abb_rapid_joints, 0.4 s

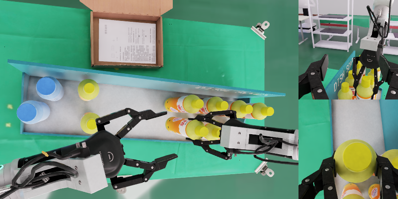R joints 118 -40 -110 78 -49 -49 15, 397 -114 241, 9 57 -81, 99 -15 1, 48. L joints -71 43 45 -53 27 81 17, 410 24 445, 22 -98 0, -98 -22 0, 75. Camera 464 180 889, 2 -26 -96, -3 -96 26
T_ROB_R: MoveAbsJ [118.3,-40.0,-109.7,78.4,-48.7,-49.0,15.3], vmax, fine, tool0;
T_ROB_R: g_MoveTo 48.2;
T_ROB_L: MoveAbsJ [-71.1,43.1,44.7,-52.7,26.8,81.4,17.0], vmax, fine, tool0;
T_ROB_L: g_MoveTo 75.4;

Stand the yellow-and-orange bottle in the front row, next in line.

T_ROB_R: MoveAbsJ [113.4,-40.6,-110.2,78.5,-49.4,-44.3,14.3], vmax, fine, tool0;
T_ROB_R: g_MoveTo 31.7;
T_ROB_L: MoveAbsJ [-71.1,43.0,44.7,-52.9,26.6,81.3,17.1], vmax, fine, tool0;
T_ROB_L: g_MoveTo 75.9;
